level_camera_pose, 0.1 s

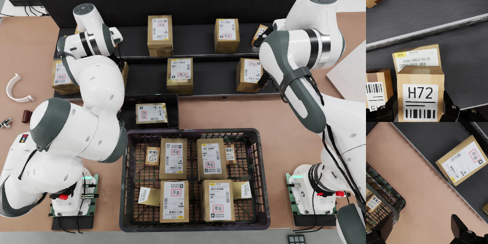R 308 708 428, 1 100 0, 68 0 74, 89. L -339 899 597, 0 100 -2, 98 0 -21, 63. Camera 1040, -1 94 34, 100 1 0
R577677357501600500568500574089 L415725399500600498598500479063

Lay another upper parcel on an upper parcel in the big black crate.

L414726400500600500597500477063
